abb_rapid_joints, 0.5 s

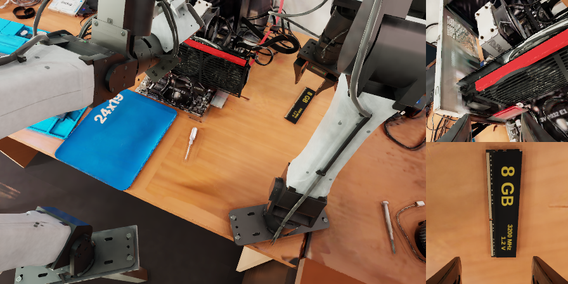R joints -28 105 77 -64 -1 18, 288 -344 84, -2 3 -100, -73 -69 -1, 52. L joints -35 75 46 -2 -9 35, 344 -10 193, 79 -35 -51, -61 -56 -56, 37. Camera -93 1 564, 47 -15 -87, -19 -98 7
T_ROB_R: MoveAbsJ [-28.3,104.7,77.4,-64.5,-1.3,18.4], vmax, fine, tool0;
T_ROB_R: g_MoveTo 52.4;
T_ROB_L: MoveAbsJ [-34.5,74.9,45.9,-2.3,-9.0,35.2], vmax, fine, tool0;
T_ROB_L: g_MoveTo 37.3;

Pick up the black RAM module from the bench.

T_ROB_R: MoveAbsJ [-28.2,105.1,75.5,-61.4,0.0,18.2], vmax, fine, tool0;
T_ROB_R: g_MoveTo 53.4;
T_ROB_L: MoveAbsJ [-48.1,65.7,30.4,15.7,-25.1,52.2], vmax, fine, tool0;
T_ROB_L: g_MoveTo 37.7;
